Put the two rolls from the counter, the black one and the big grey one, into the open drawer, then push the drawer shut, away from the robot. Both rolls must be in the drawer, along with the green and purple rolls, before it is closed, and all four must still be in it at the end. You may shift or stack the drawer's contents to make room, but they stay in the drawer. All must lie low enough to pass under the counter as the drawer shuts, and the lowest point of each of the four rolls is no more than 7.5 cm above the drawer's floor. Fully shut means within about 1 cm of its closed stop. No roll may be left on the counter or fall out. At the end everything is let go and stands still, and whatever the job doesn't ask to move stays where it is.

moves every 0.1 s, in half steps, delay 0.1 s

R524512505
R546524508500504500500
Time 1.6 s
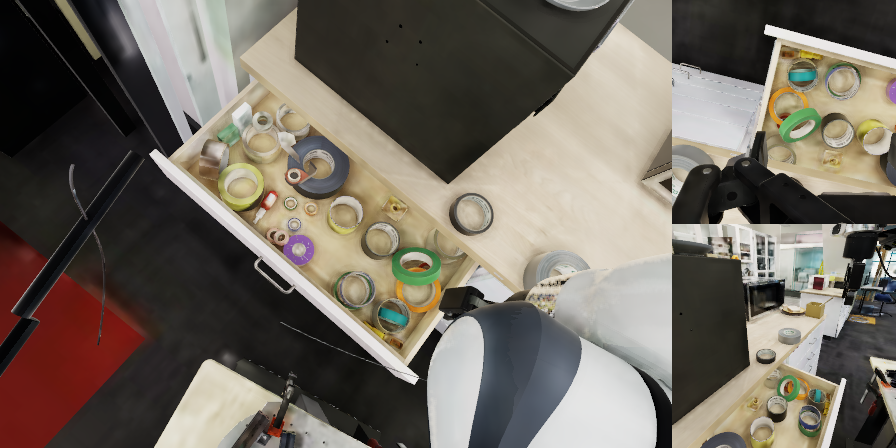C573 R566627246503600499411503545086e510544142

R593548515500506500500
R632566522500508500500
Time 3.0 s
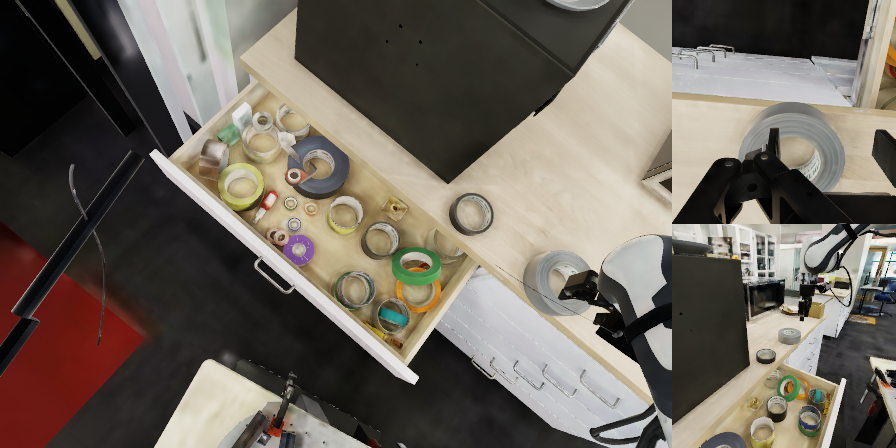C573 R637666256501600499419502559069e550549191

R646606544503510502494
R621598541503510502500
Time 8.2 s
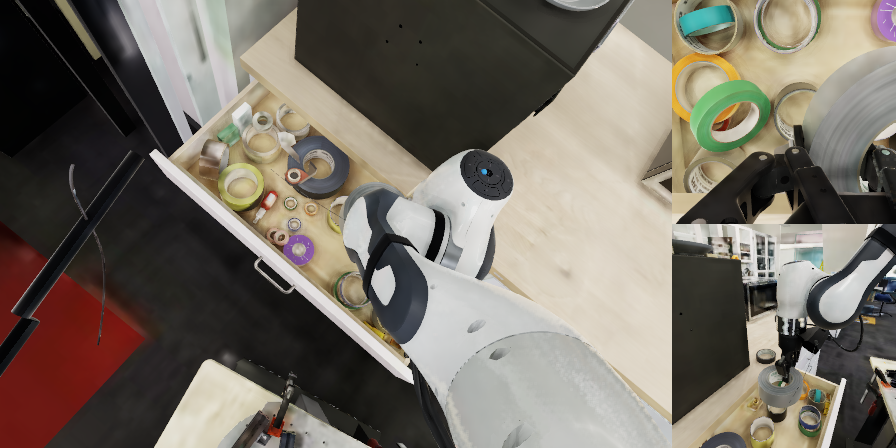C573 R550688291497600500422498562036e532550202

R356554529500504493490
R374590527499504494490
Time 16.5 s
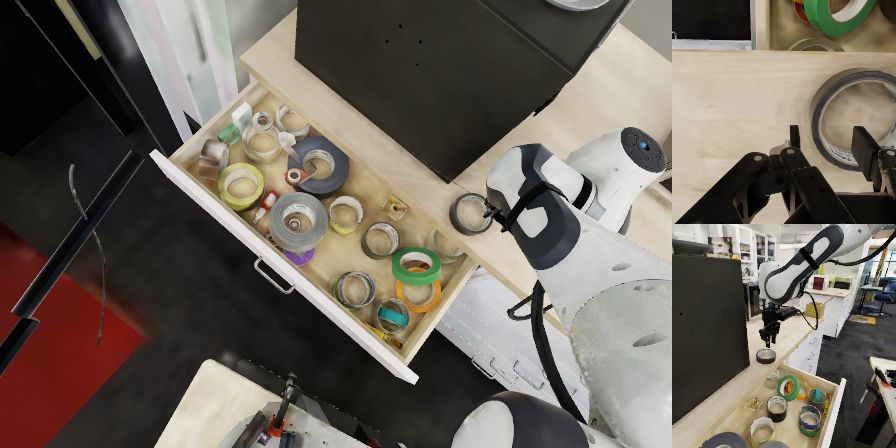C573 R613688300499600499423500563041e555565215

R503572502
R502558504
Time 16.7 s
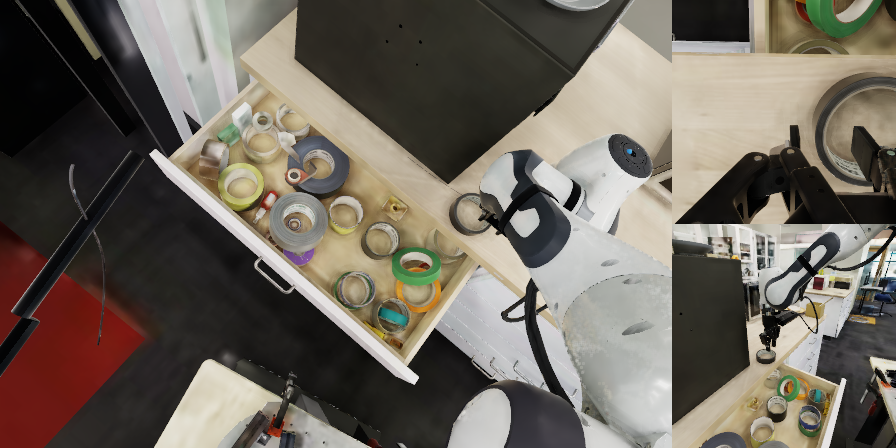C573 R613694300499600499423500563041e556568216

R504534505504500498491
R504512508504500498491
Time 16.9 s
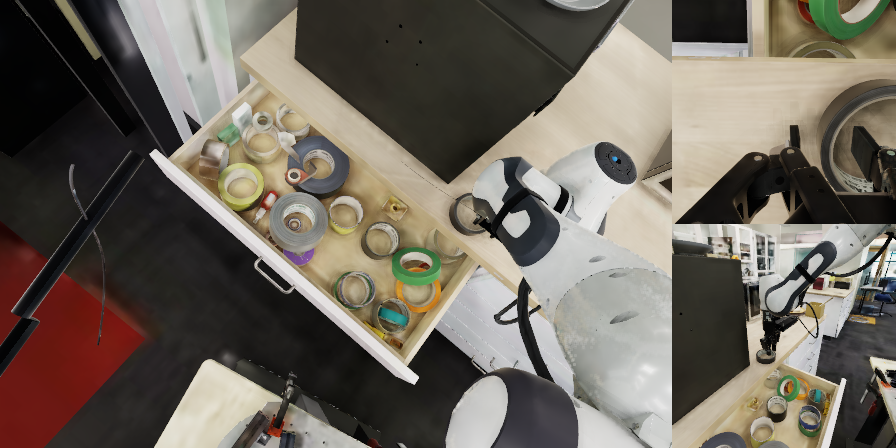C573 R613700300499600498423500564039e557570218

R504500508504500498461
R503496507504500498468
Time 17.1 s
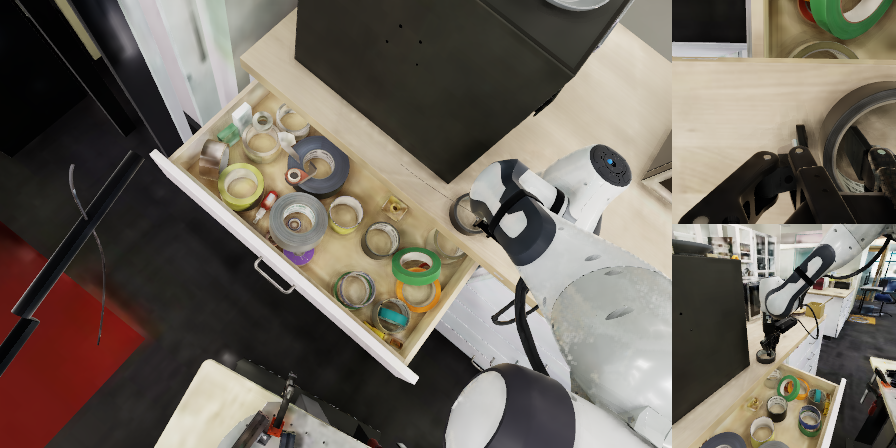C573 R613700300499600499423500564030e558571218

R503496507504500498471
R502496504503500500481
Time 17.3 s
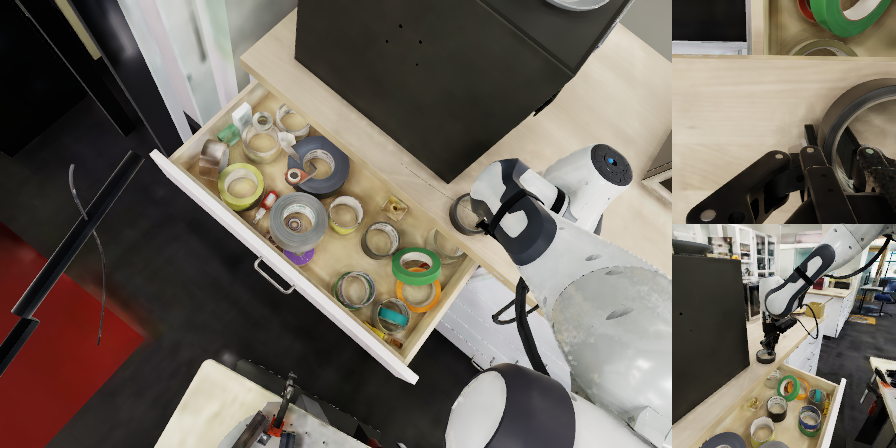C573 R613700300499600499423500564015e558571218

R499498502501500498490
R498498499501500498490
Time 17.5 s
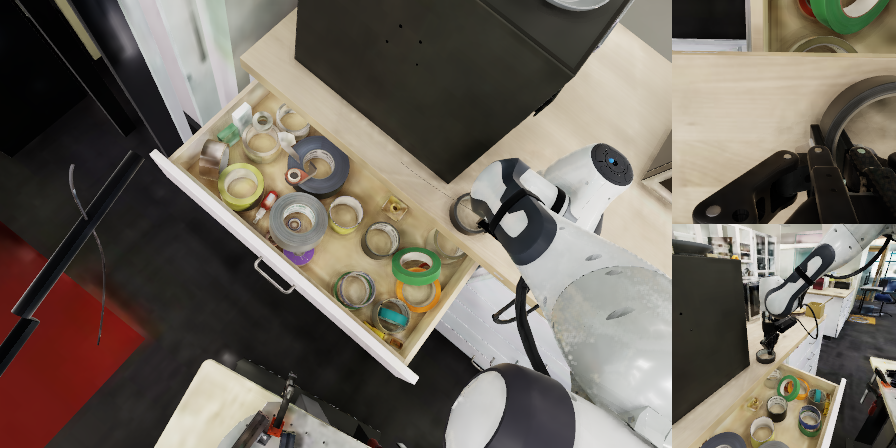C573 R613700300500600499423500564011e558571218

R494474495501500498490
R489450492
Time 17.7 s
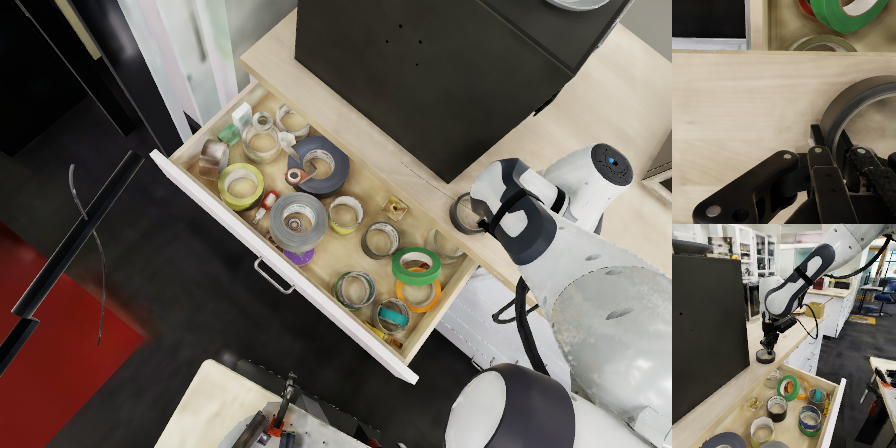C573 R614699301500600500423500563011e558570218

R448434462
R408422433
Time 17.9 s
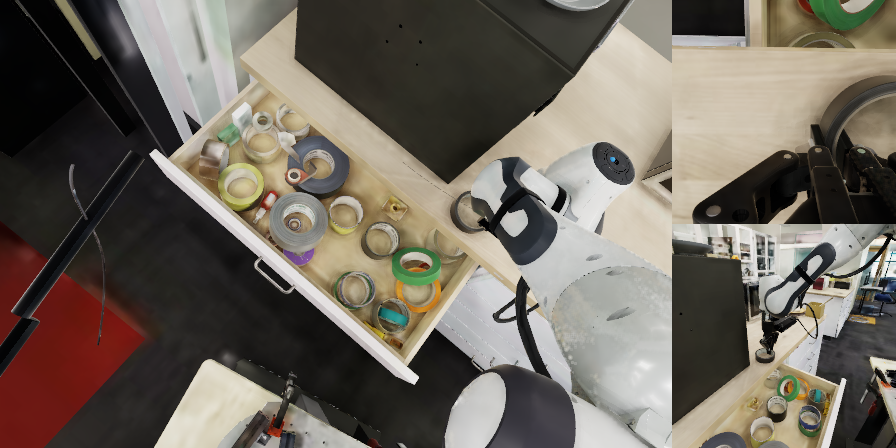C573 R613698301500600501423500563011e557569218

R365440400
R339460378
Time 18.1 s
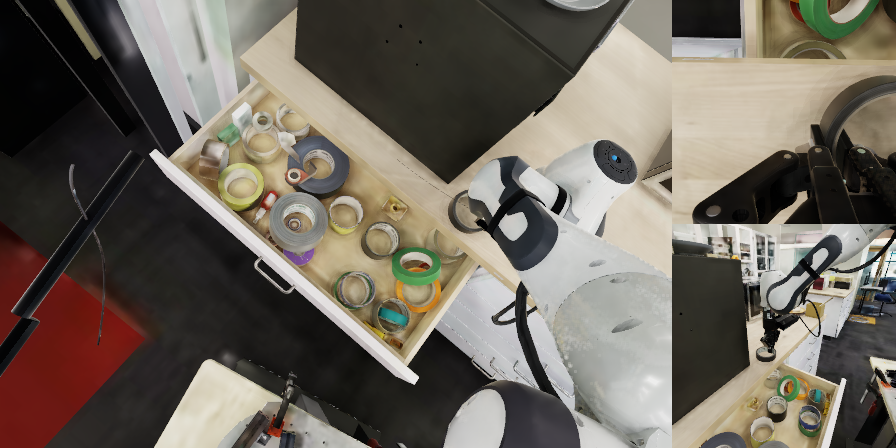C573 R608694299500600501423500563011e554565215

R328484366
R326500359
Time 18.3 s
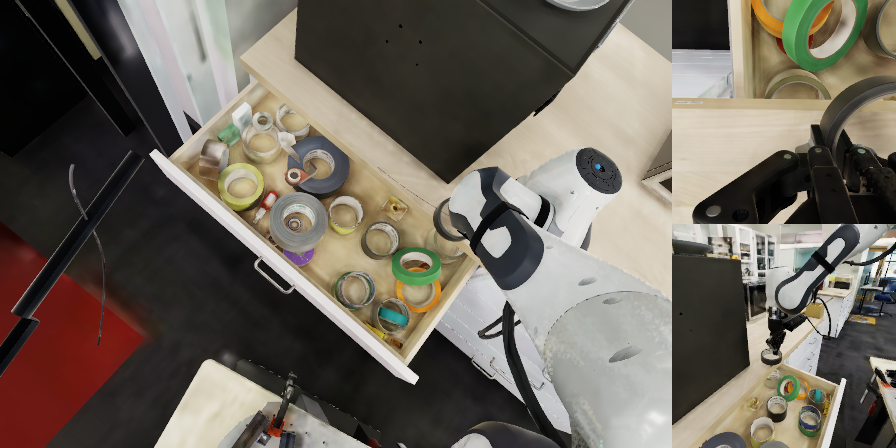C573 R594692291500600500423500564011e547557209

R332522361
R340538367
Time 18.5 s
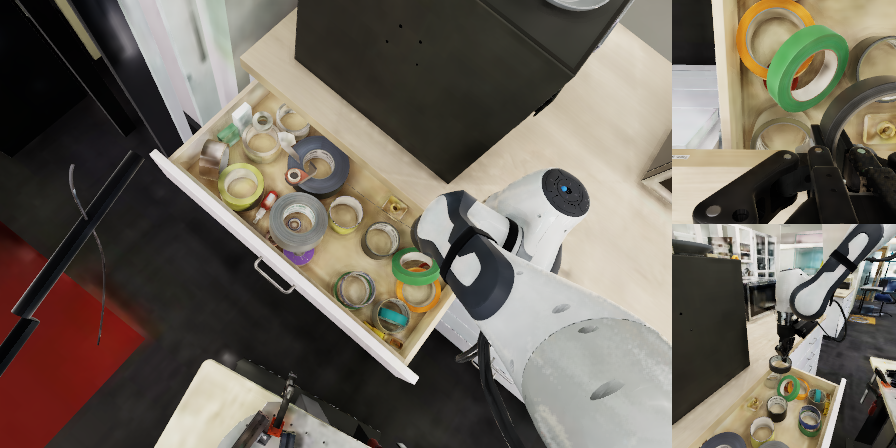C573 R585693285499600500423500564010e544554205

R354564377
R367584387
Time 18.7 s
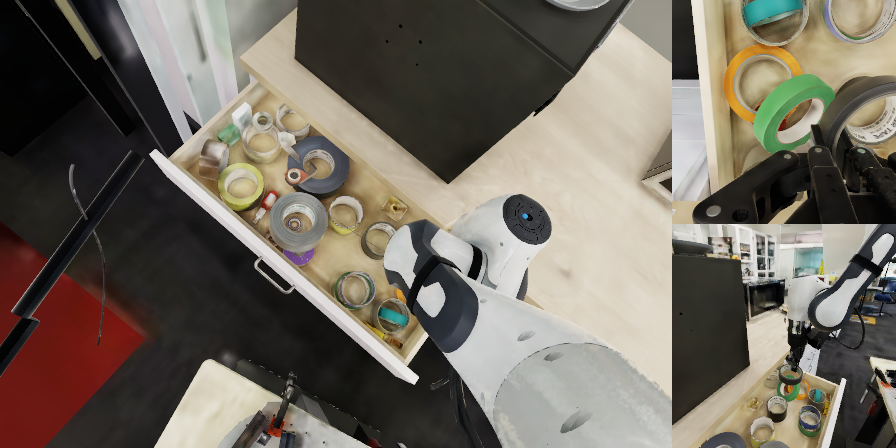C573 R573697277499600500423500564010e540551202

R398586409
R423584429
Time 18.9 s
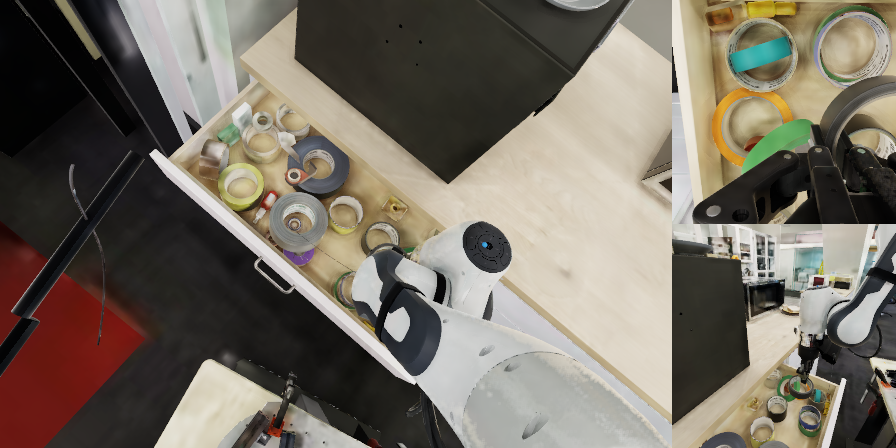C573 R563704270500600500423500564010e538550202

R457556457
R479532478
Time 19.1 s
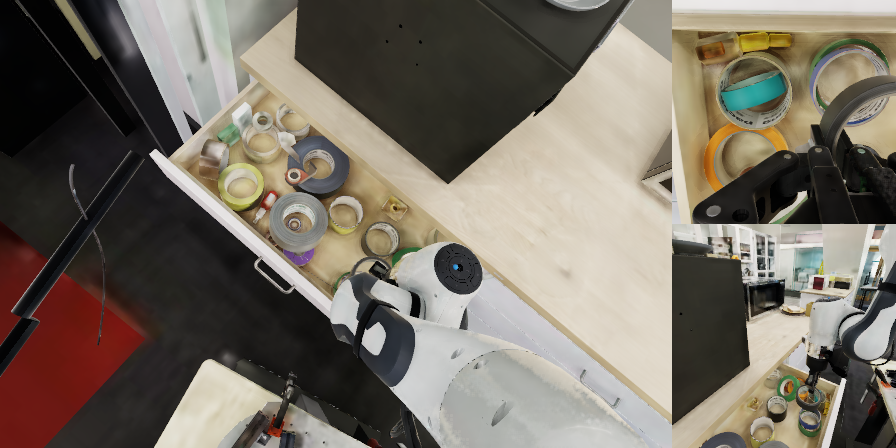C573 R558710264500600500424500564010e537551204

R493512490
R496502495
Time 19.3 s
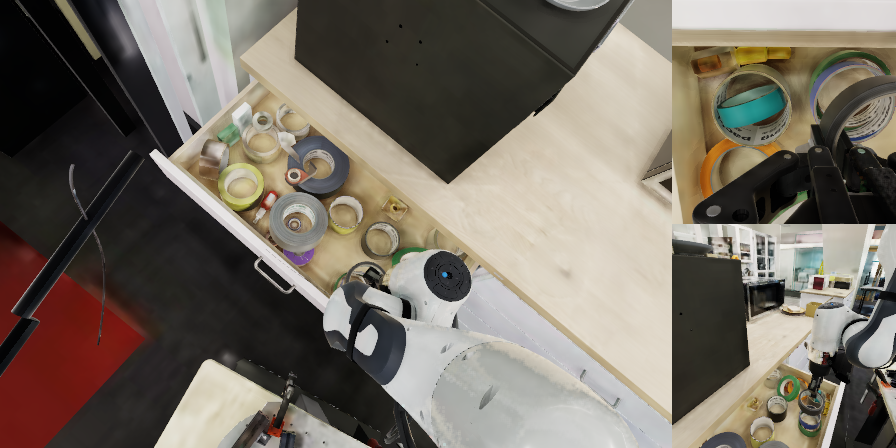C573 R556713263500600500424500565010e537553206

R496498495
R496500495
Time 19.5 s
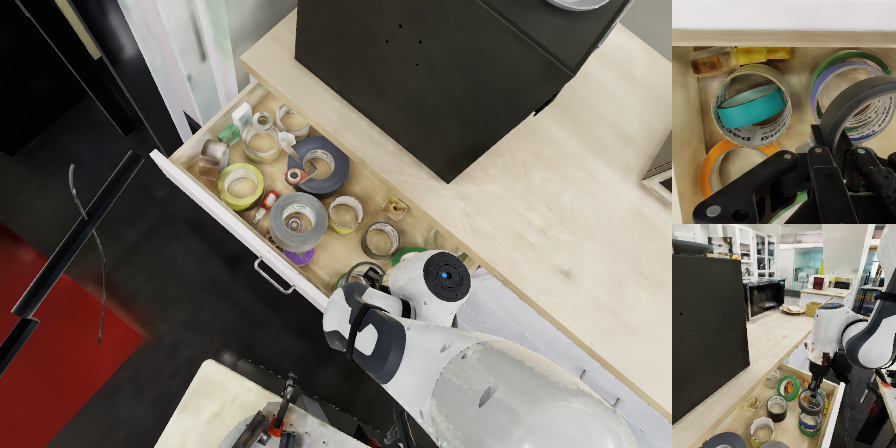C573 R556713263500600500424500565010e537553206

R496500495
R497500493
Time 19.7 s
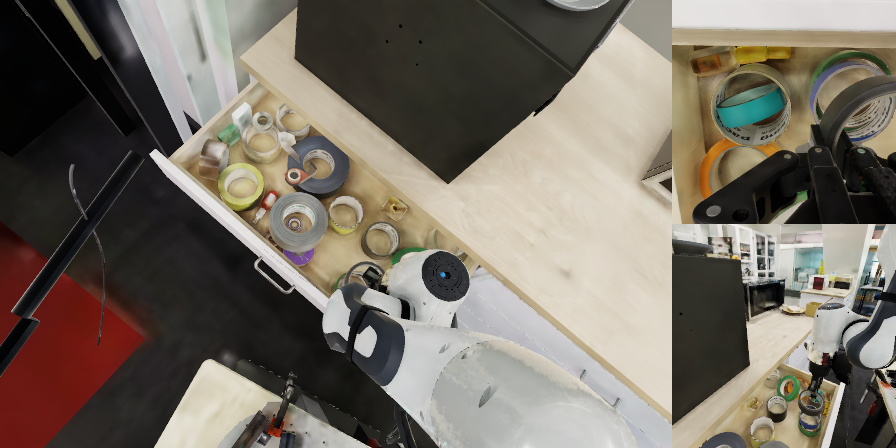C573 R556713263500600500423500564010e537553206

R497498493
R499498494
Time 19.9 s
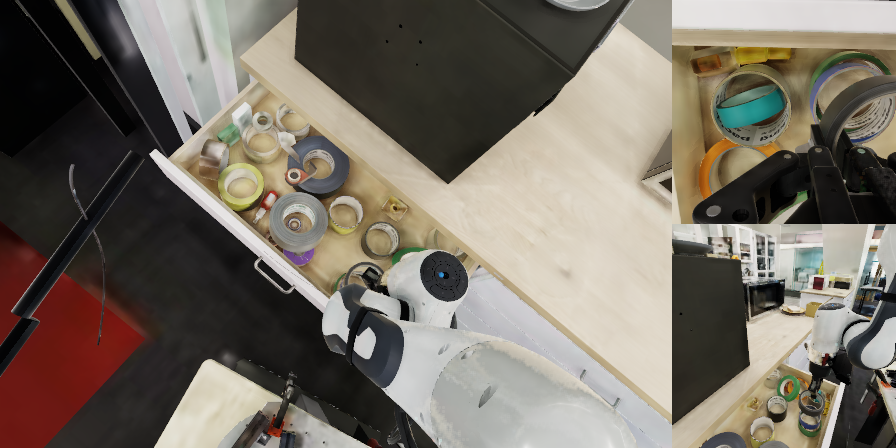C573 R556713263501600500423500564010e537553206

hold
hold
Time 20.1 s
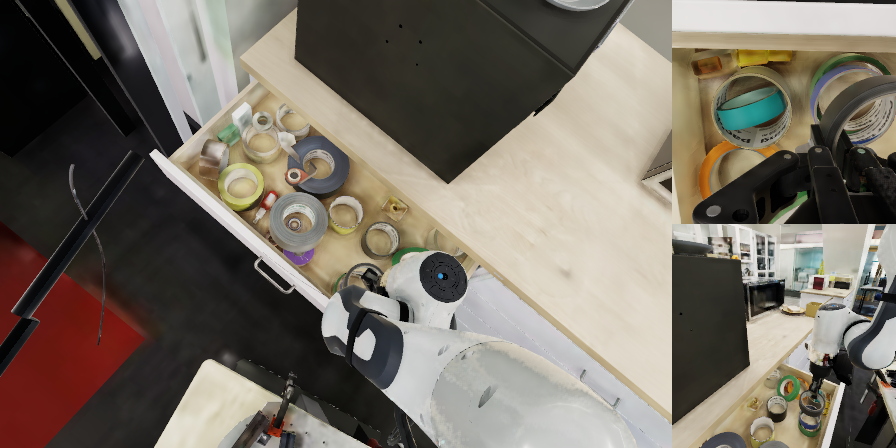C573 R556713263501600500423500564010e538553206

hold
hold
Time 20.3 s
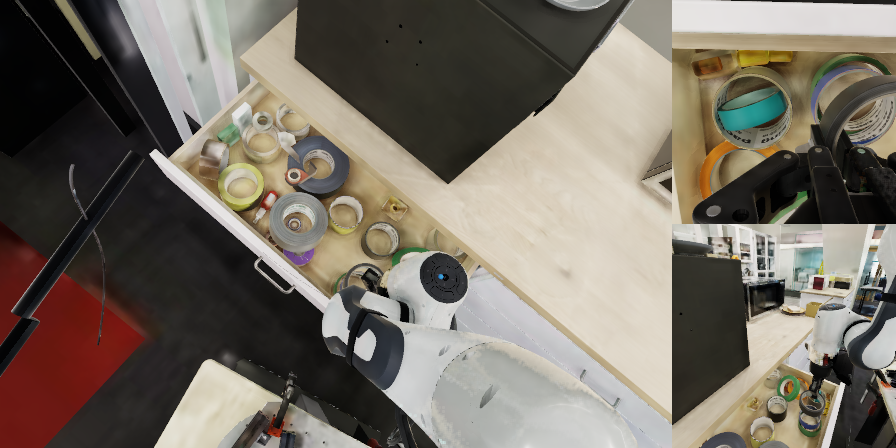C573 R556713262500600500423500564010e538553206

hold
hold
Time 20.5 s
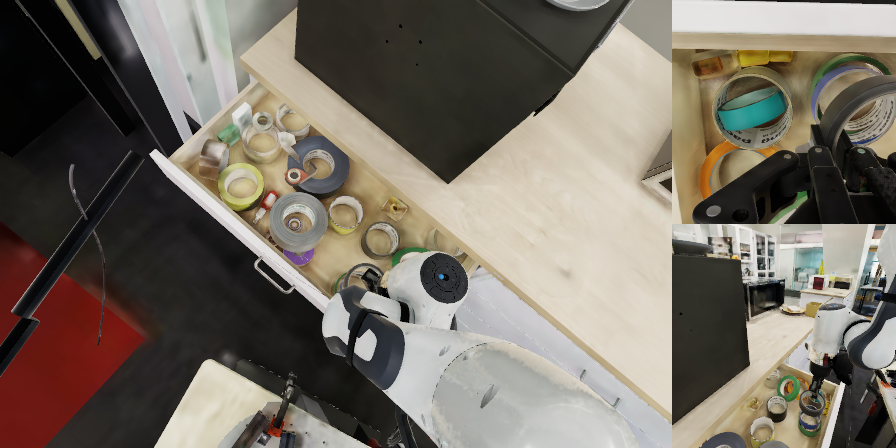C573 R556713262500600500423500564010e538553206

hold
hold
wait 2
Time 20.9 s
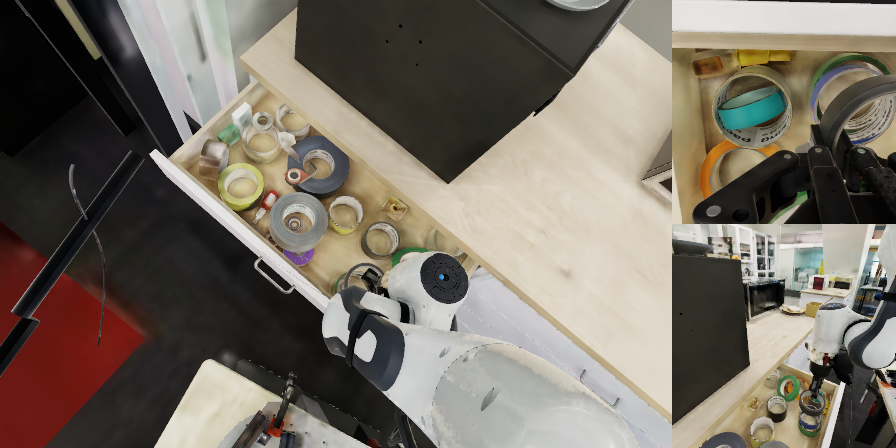C573 R556713262500600500423500564010e538552205

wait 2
R500520503
R504540505
R505564504
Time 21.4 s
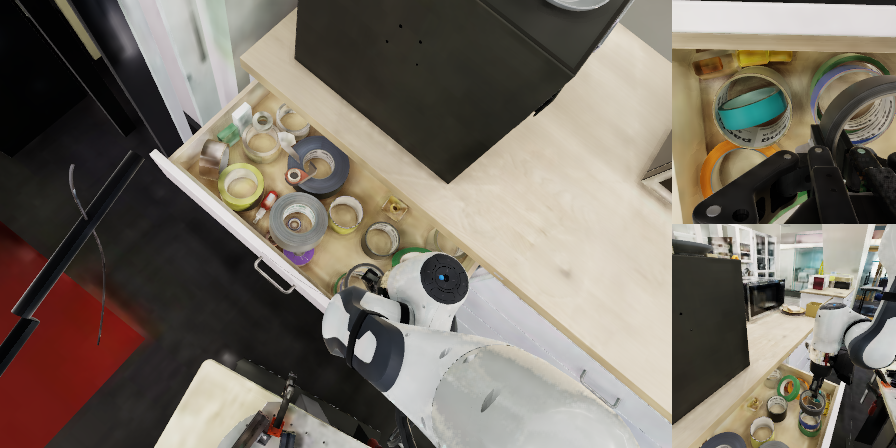C573 R556713262500600500423500564010e538553206

R506586502
R506586502
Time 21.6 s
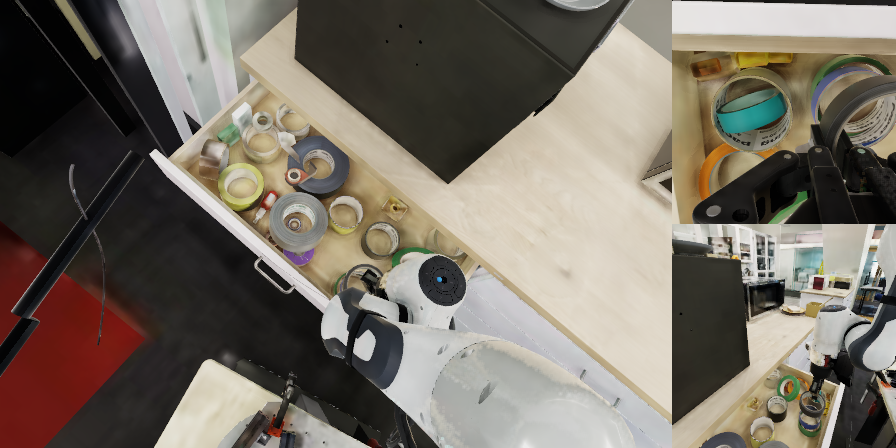C573 R556715262500600501423500564010e538554207

R508578506
R511556513
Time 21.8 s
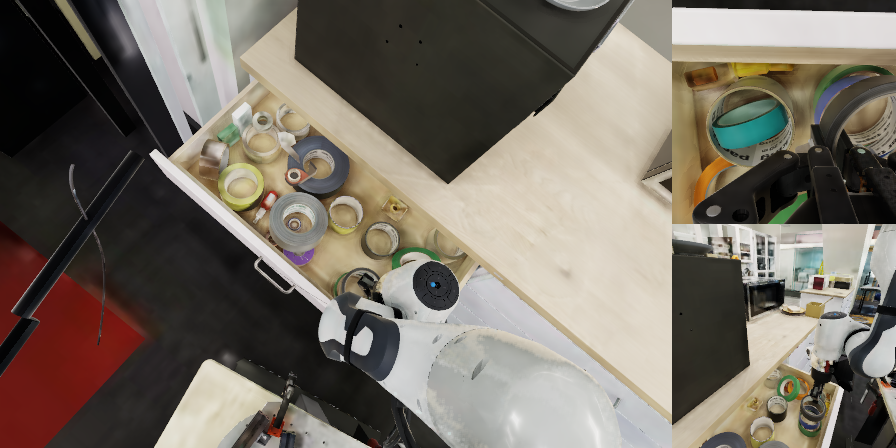C573 R555720261500600500423500564010e540557211

R513538517
R513526517
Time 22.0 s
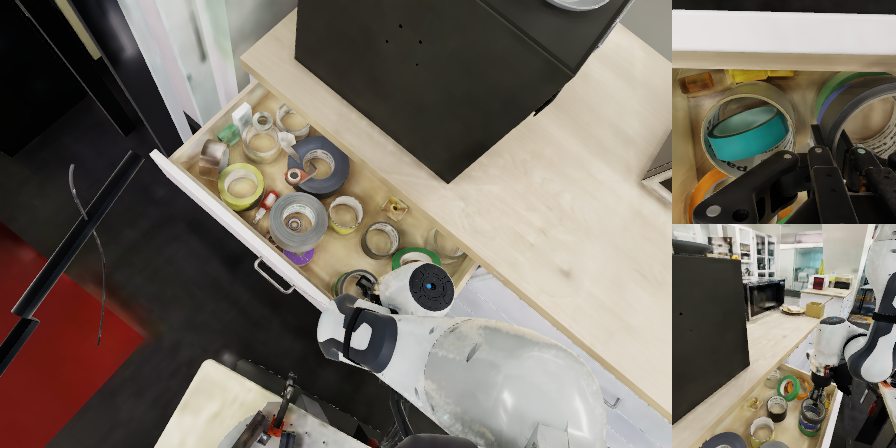C573 R555723260500600500423500564010e541559214

R514520515
R513518512500500500523
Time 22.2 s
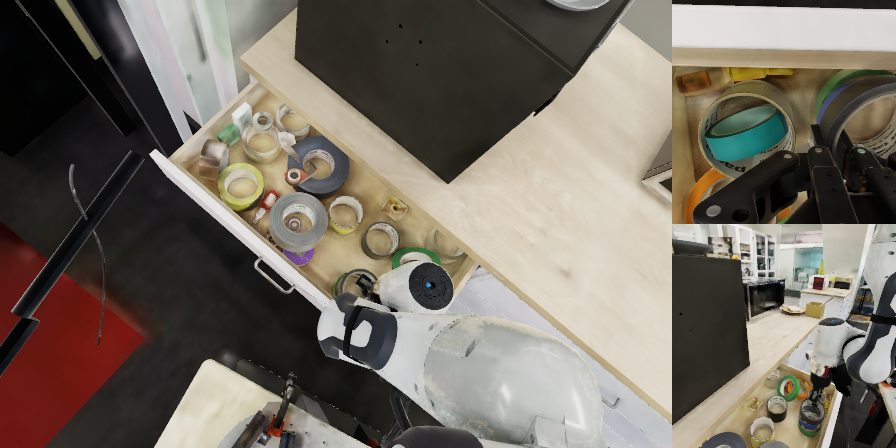C573 R555724261500600500423500564010e541560215

R511516508500500500523
R508512506500500500523
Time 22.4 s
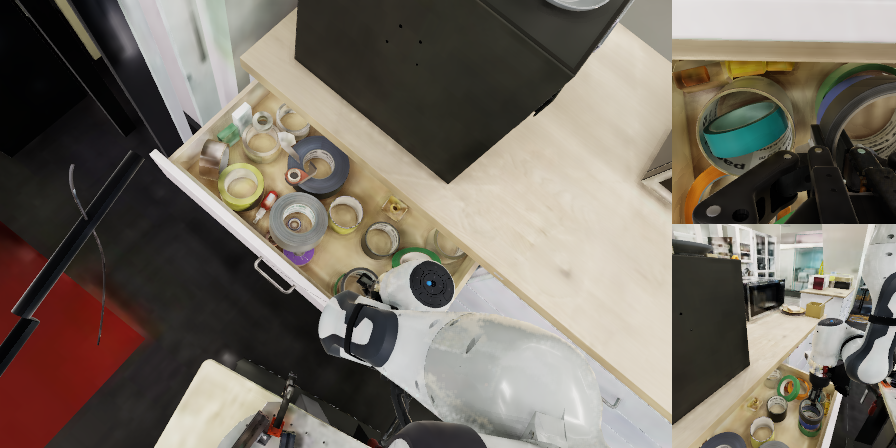C573 R556725262500600500423500564020e542561215

R503508502500498500513
R500478500
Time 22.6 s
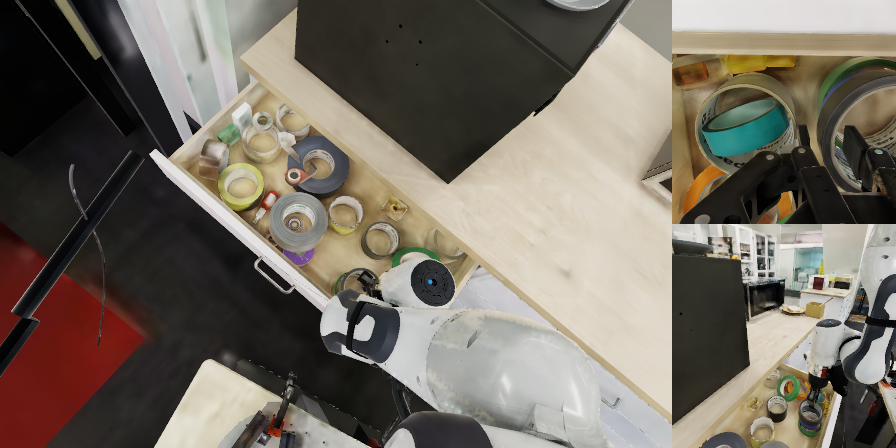C573 R557726262500600500423500564031e542561216

R498450499
R488402486500498500495
